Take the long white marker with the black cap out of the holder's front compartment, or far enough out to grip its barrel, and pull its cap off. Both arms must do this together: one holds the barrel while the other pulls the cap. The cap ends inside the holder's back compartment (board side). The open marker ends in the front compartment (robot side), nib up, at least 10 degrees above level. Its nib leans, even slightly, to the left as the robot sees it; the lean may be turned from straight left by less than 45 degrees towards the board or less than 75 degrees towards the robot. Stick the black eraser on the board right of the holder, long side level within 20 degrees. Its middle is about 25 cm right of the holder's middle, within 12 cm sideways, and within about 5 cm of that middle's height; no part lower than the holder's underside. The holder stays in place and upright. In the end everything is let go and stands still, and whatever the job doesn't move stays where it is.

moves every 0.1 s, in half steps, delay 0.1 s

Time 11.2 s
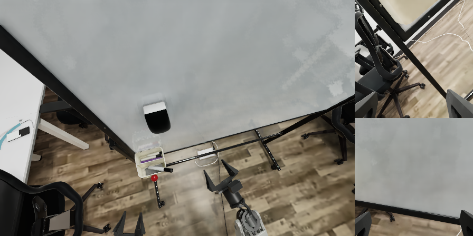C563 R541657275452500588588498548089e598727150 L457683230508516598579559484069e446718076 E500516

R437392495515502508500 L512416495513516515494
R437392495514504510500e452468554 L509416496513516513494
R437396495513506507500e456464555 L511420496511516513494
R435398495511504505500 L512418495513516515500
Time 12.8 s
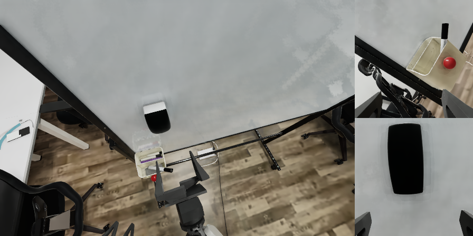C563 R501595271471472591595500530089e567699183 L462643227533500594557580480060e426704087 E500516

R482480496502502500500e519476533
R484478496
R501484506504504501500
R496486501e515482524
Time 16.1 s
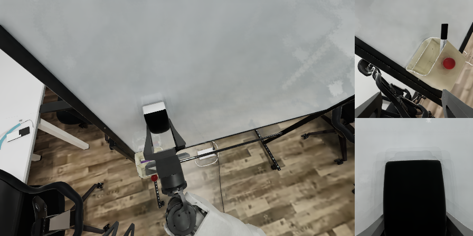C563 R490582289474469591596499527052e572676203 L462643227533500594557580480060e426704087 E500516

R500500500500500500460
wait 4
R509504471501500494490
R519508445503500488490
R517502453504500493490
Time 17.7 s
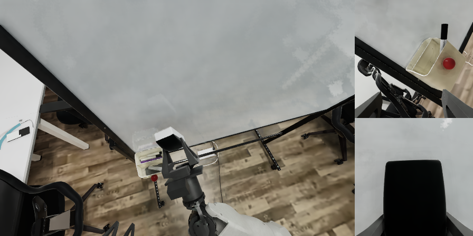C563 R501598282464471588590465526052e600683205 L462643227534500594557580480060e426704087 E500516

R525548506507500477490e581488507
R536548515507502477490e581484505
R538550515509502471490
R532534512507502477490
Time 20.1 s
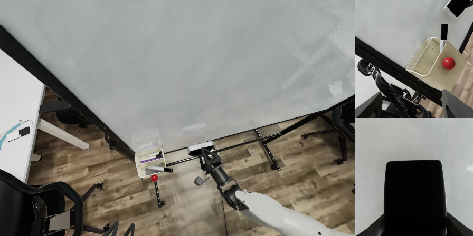C563 R531658292445496583511401503052e658664199 L462643227534500594557580480060e426704087 E500516

R513536524504500484490
R511522521505500487490
R507502522503500495490
R503494523
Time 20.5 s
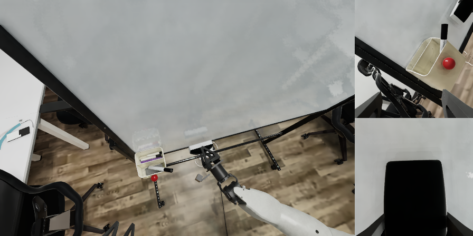C563 R532666296444500583501400501052e658664199 L462643227534500594557580480060e426704087 E500516

R497494520
R496496518
R491496512
R489496512500500498490
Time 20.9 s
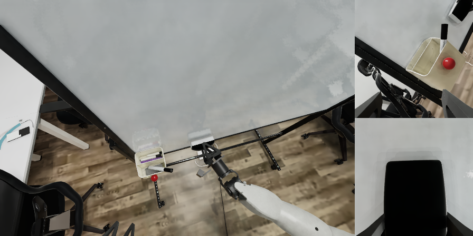C563 R534666300445500583500400500052e658663199 L462643227534500594557580480060e426704087 E500516

R491496512
R494496507502500500531
R494496501502498500531
R494498501502498500526
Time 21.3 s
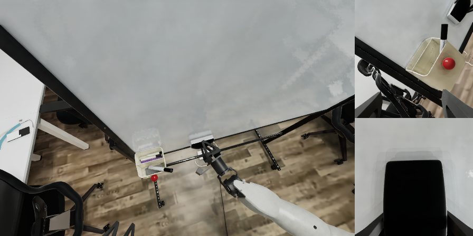C563 R534666302445501584499400500065e656663200 L462643227534500594557580480060e426704087 E500516

R496498499500500500507
hold
R496498499
hold
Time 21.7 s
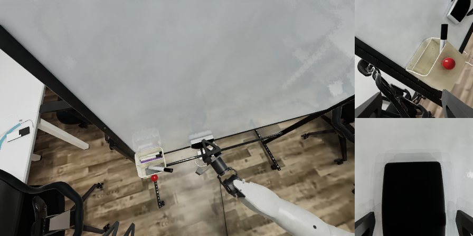C563 R533665302445500583499400500081e656663200 L462643227534500594557580480060e426704087 E500516

hold
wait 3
R507500471498498500500
R514500442494496499500
R516500424493494496500
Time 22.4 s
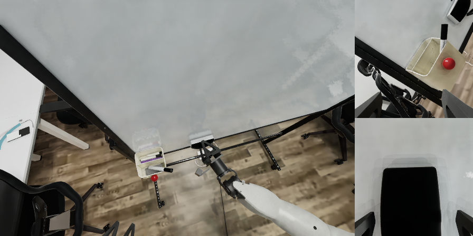C563 R532664299444500583500400500081e657663200 L462643227534500594557580480060e426704087 E500516

R510490439485490492495
R494478447476484488495
R476462455474480488492
R467440465478480489495
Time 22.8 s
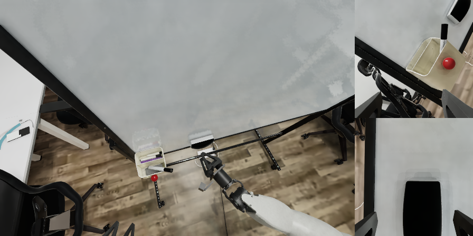C563 R531665285437517576492402516075e663658198 L462643227534500594557580480060e426704087 E500516

R465444473478480489492
R464454471476480488495e480472522
R460458468476478490493e474474523
R458458470476478490495
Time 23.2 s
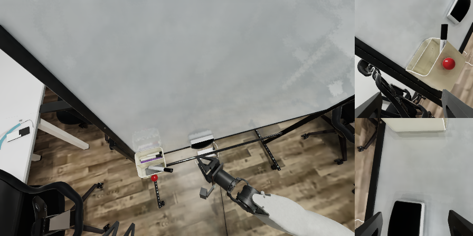C563 R525655279429535561480407531065e661650201 L462643227534500594557580480060e426704087 E500516

R460470470473480485492
R459456472476480488495
R458454470476478490493
R460454470474480490495
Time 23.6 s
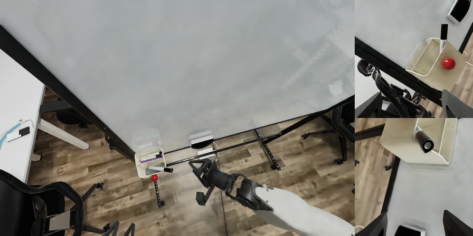C563 R517650272426554541465418545055e654644207 L462643227534500594557580480060e426704087 E500516

R459458472474480488492
R457458471476480488495
R471470483487488495500
R486484497e482502506
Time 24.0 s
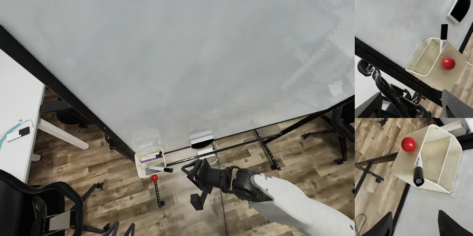C563 R510642266427565520452430553046e645638212 L462643227534500594557580480060e426704087 E500516

Re496510501
R504514501
R504514501
R504508501
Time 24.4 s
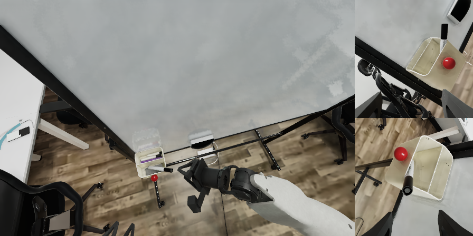C563 R508639265426564519452430552046e643637213 L462643227533500594557580480060e426704087 E500516

R504502501
hold
hold
hold
hold
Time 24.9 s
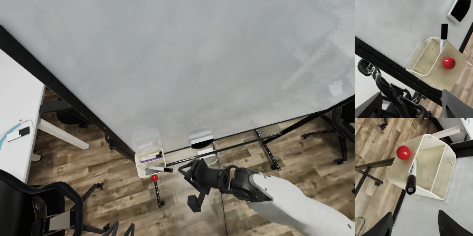C563 R508640265426565518452430553046e642638213 L462643227533500594557580480060e426704087 E500516

hold
R480522506500500498494
R462538512500500498494
R456546512
R457536498
R467524499500500500494
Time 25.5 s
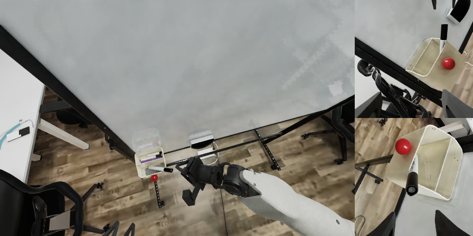C563 R504647268428566520451431553040e639640214 L462643227534500594557580480060e426704087 E500516

R472516504502500500494
R476514505
R479510503
R481510502
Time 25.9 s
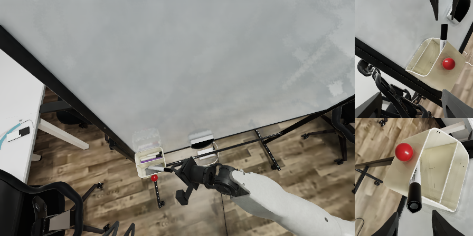C563 R500651269428566520451431553034e636641215 L462643227534500594557580480060e426704087 E500516

R483510502
R484510500
R484510500
R484510500
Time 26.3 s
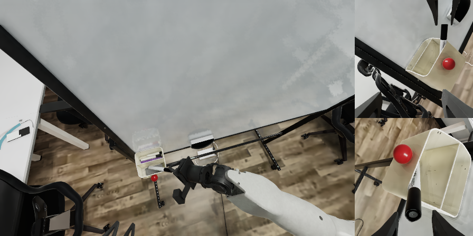C563 R498652269428566520451431553034e634642215 L462643227534500594557580480060e426704087 E500516

R488506499500500502466
R492502498500500502466
R496500499500500500482
R496498499500500500485
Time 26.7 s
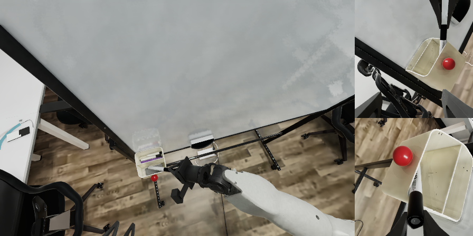C563 R497654269427566520451430553016e633643216 L462643227534500594557580480060e426704087 E500516

R496498501500500500485
R496500499500500500485
hold
hold
hold
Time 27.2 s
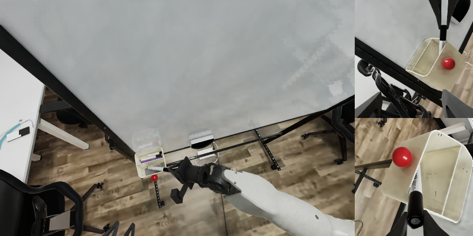C563 R496654269427566520451430553016e632642216 L462643227534500594557580480060e426704088 E500516

hold
R507476497 L522492520500498500494
R513452497 L545484537500496500494
R519440496 L555468546502494500500
R523422497501498504490 L547456544504492501500
R531418501501498506490 L545458544504492501500
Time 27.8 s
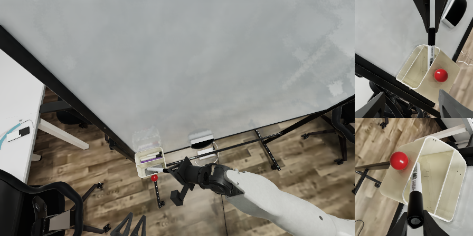C563 R497647268427566518450431553016e632640216 L472643234532503595558579479054e427704097 E500516

R538424505499500506490 L547460544506492501500
R526452504 L532474528
R524450502501498504490e513496497 L528476529502496499500
R528438496499498506490e513494497 L534478539500494500500
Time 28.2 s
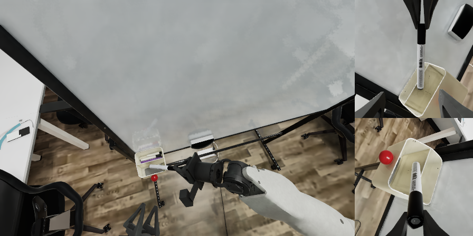C563 R502634268425564518452430553016e636635216 L481638241528501596558579482054e430705111 E500516

R531432499501498506490 L545472543502494500500
R524456502 L532468528504496499500
R514476501 L523474524504496499495
R506490499 L523484526502496500495
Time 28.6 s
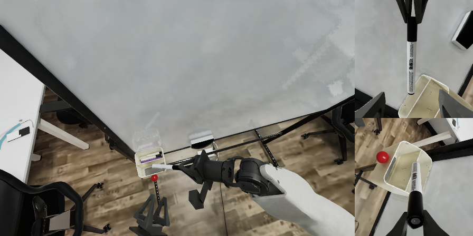C563 R507626268424562517453429552016e638634215 L489634247525500597559579485053e434704122 E500516

R504496501 L523490526
R506496501 L518482519502496500500
R504496501 L513484515
R504496501 L511490513
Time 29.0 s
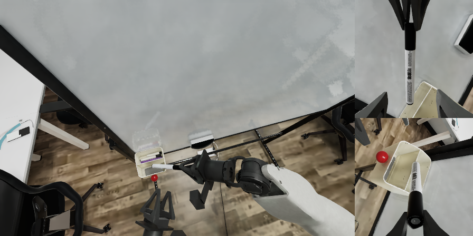C563 R507625268424562517453429552016e638634215 L493633251523500597559580486049e437704128 E500516

R502496500 L507492512e520506519
L507492512e522506520
L512494511500498498500
L508492510
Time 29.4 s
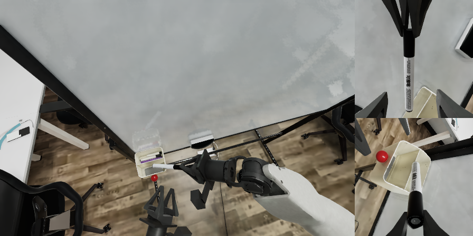C563 R507625268424562517454429552016e638633215 L495632253522500597559580487049e440704132 E500516

L504494507
L499496504
L497496503
L497498503
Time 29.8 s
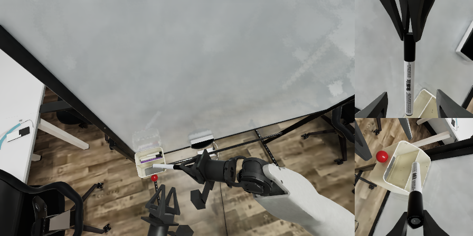C563 R507625268423562517454429552016e638633215 L496631254522500598559580487049e441704133 E500516

L497498503
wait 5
L501500529500500502492
L504502554499500504492
L505498559
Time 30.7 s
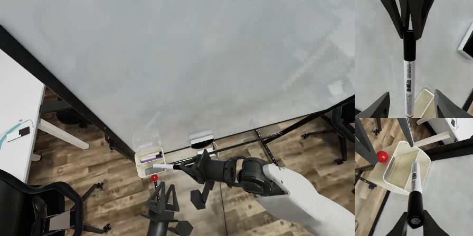C563 R507625268423562517453429552016e638633215 L496632258521501598559580487042e442704135 E500516

L503492540503500503500
L503494531501500502492
L506500528500500500492
L504496526e522502520
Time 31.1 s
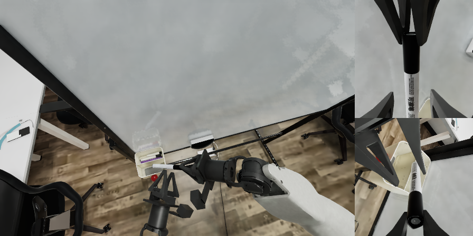C563 R507625268423562517453429552016e638633215 L496632266520500598557581488034e444702141 E500516

L508496520e521504515
L508500516
L503498513
L501496515
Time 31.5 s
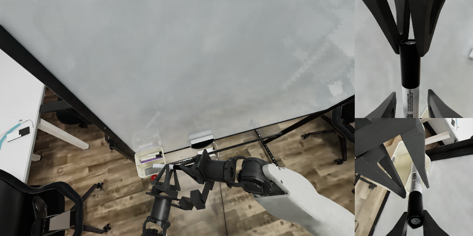C563 R507625268423562517453429552016e638633215 L497631270520500598558581488032e447702144 E500516

L503500515
L503502513
L505500505500502502468
L501498502500502502468
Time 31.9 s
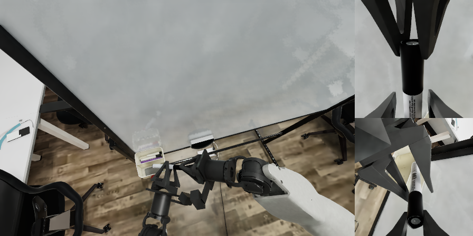C563 R507625268423562517453429552016e638633215 L497631273520500598558581488024e448701146 E500516

L498496500502500500484e506504501
L500498500502500500486e508506500
L502502499500500500486
L504502499500502500486
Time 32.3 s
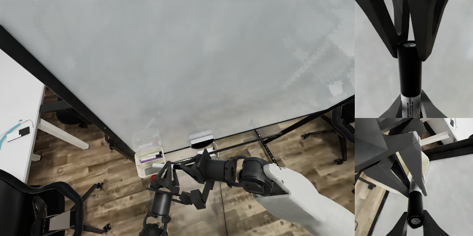C563 R507624268423562517454428552016e638633215 L498631273520500598557581489015e448701146 E500516

hold
hold
hold
hold
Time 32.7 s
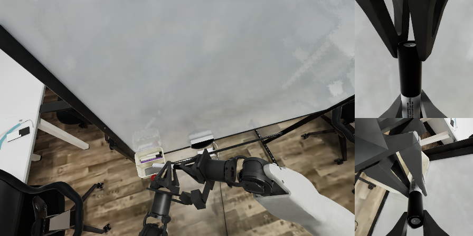C563 R507624268423562517454428552016e638633215 L498631273521500598557581488015e449701146 E500516

R513492497
R526482494
R537476492
R541470493 L494502501
R541464493 L491504502
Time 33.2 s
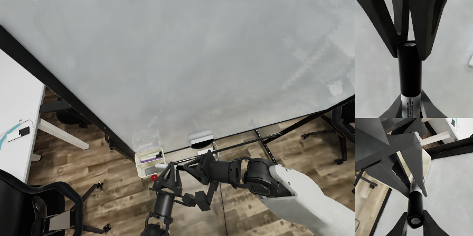C563 R511623267424562516453429553016e641633214 L501630272524499597557581487015e450701147 E500516

R543458494 L483506504
R548452495 L475510509496494501490
R552448496 L469514511496490501490
R541454499 L459518515496488501490
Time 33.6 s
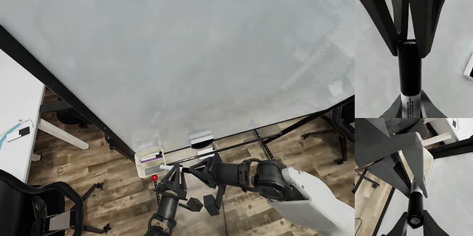C563 R515621265424563515453429553016e645632213 L505628271528497596556581486015e450701147 E500516

R531462501 L455522516496486501490
R506484501 L478510505
L507492497
R494508499 L511488496
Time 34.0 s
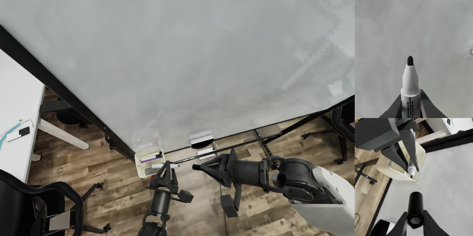C563 R522612266423562518454428552016e648629211 L497634274520502598557581487015e448702145 E500516

R496504499 L507492497
L502494499
L502496499
hold
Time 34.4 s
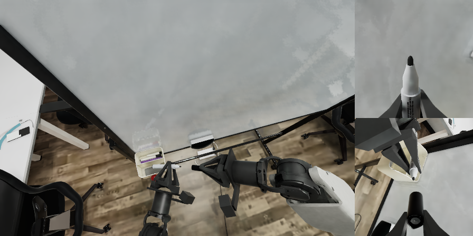C563 R522613266424562518454428552016e648629211 L498633274521501598557581487015e449702146 E500516

hold
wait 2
R488508506506492493490 L489504502499498485490
R476516513512486484490 L479510501499496471490
R470522516516484477490 L477520501498494463490
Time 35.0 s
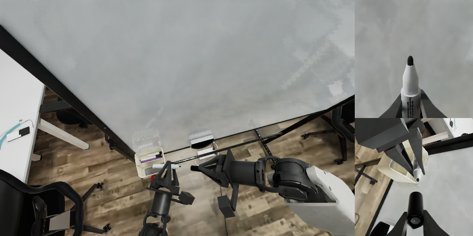C563 R520615266425564516450429549016e647629212 L496630273520498598562578489015e451703146 E500516

R468512513517482479490 L484534500496496462490
R468506513517482479490 L485532503496498462490
R472508516517484479490 L485528503496496464490
R472512516517484479490 L479522501498494465490
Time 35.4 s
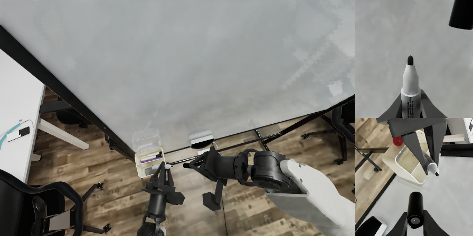C563 R514620269434573515434433533016e638625215 L492633273516493599580559492015e463711144 E500516

R470514514515482479490 L477522501498496463490
R472516516515484479490 L481526502498496463490
R470512516517484479490 L483526502498496463490
R470512516518482477490 L483526502496496462490
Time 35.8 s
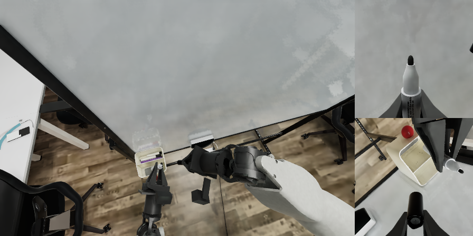C563 R509625272443581516421441517016e629622217 L487634273509489599593537496015e477716142 E500516

R470512516515482479490 L481524504496496462490
R470512516515484479490 L481522504498496465490
R472514516517484479490 L481522502498496465490
R472514516518484477490 L481526502498496463490
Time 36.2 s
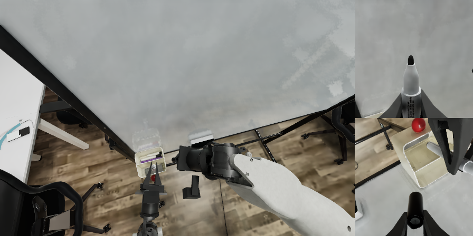C563 R503628276454587519412453500016e619618219 L482636273502487599599512499015e492719143 E500516

R472512514516484477490 L483528502498496463490
R470512514517482479490 L487536503498496463490e537506490
R472510514517484481490 L489536504498496467490e518508486
R483506510509490488490 L487532503496498483490
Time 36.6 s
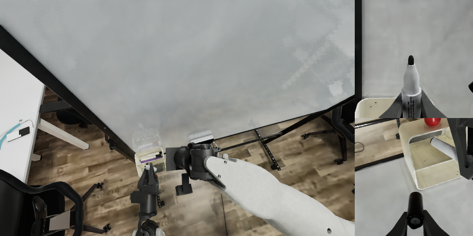C563 R498632278465590525407468484016e610615219 L477640274495488599599484503015e504719143 E500516

R488502507506494491490 L493528503499498487490
R494500509506496491490 L492526500499498487490e483510484
R496500509506496493490 L500528502499500487490e472512481
R494502507506496493490 L496526501497500493490
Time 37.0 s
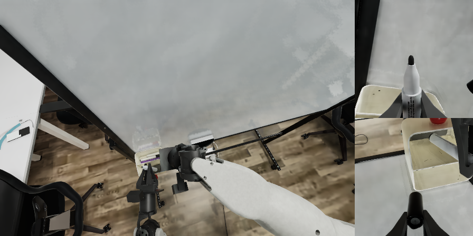C563 R495634280469591527406475478016e605614219 L476644274492488599596473504015e504720141 E500516

R494502507506496493490 L490524500497498493490
R494500507506496493490 L494524501498498489490e481508485
R494500507505496495490 L500524502500500490490e471508483
R499498506e497484497 L500520502499502498516
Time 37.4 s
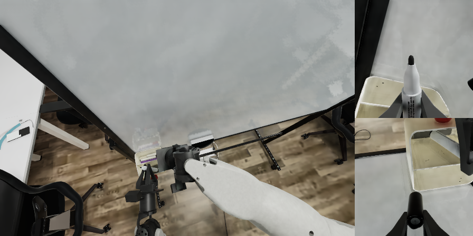C563 R494635280472592529406479474016e603614219 L475647274491489599594467505015e502721139 E500516

R501498504e500484498 L496514501498500501516
R503490505 L496508499498500501514
R503488505 L500506500
R503492503 L500506500
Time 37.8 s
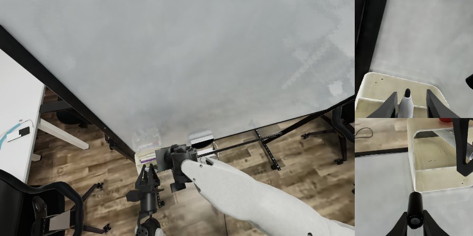C563 R493636281474592530405481473016e602612219 L474648274491489599594467505029e499722138 E500516

R501494502 L500506502
R501496502 L500504500
R501496502 L500504500
hold
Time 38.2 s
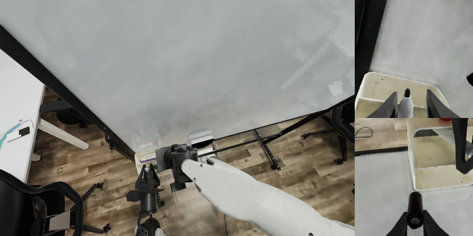C563 R494635281473592530405481474016e602612219 L474648274491489599594467505029e499722138 E500516

hold
hold
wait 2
R479514503501500494490 L503500470
R458526505503500488490 L506500440
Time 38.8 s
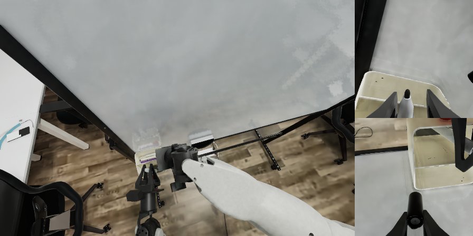C563 R493635282474592530405481474016e601612219 L475649273491490599594467505029e499723137 E500516

R453526499503498486490 L505502442
R448528492503496486490 L497502442e466520451
R451530499503498486490 L486502435e453520444
R460528505503500488490 L478494435
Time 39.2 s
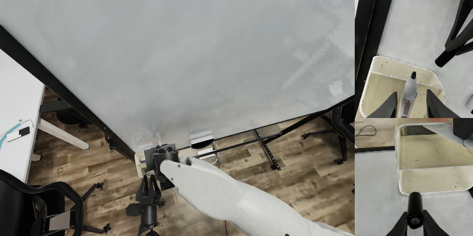C563 R485639283480593532404489473016e591612218 L476649262491490599594465505029e498726129 E500516

R465530502502500490490 L471502440
R469534503504500491490e457502490 L469502441
R472538504504500491490 L467500441e460512450
R479534501501498494490 L460498443e454510450
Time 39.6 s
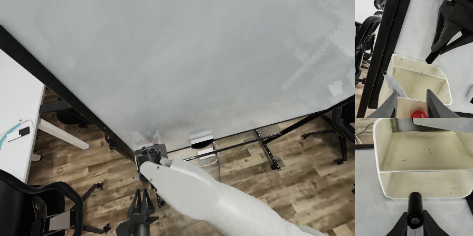C563 R479644284487593535404496474016e581612216 L470649250491490599594466505029e492729119 E500516

R484528500 L462500450
R491526502501500496490 L469500458
R495524503 L485498468
R496522501 L490498473e474502471
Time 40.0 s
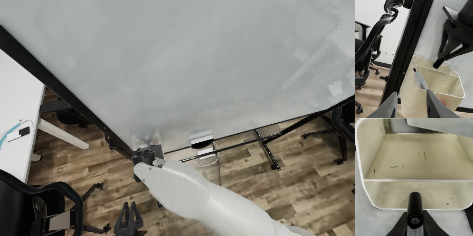C563 R476648285488593535404498473016e577613216 L461649241489490599594467507029e485730112 E500516

R496516499 L493498484e470500479
R498516501 L494498492
R498520501 L497496497
R496524501 L500494498
